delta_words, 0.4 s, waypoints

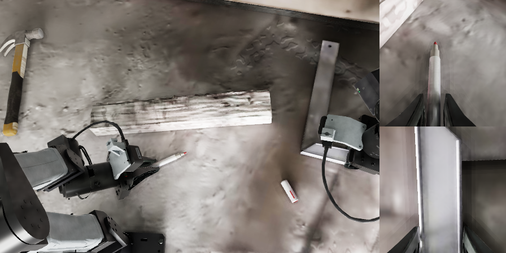R 210 700 217, -23 97 5, 33 3 94, 37. L -218 696 220, 79 52 32, 38 -2 -92, 20. Camera 715, -17 90 40, 98 18 0

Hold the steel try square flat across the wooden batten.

R left 5 up 7 away 2 tipaway 1 tipleft 1 open 29 L left 1 up 2 away 1 tipaway 0 open 21
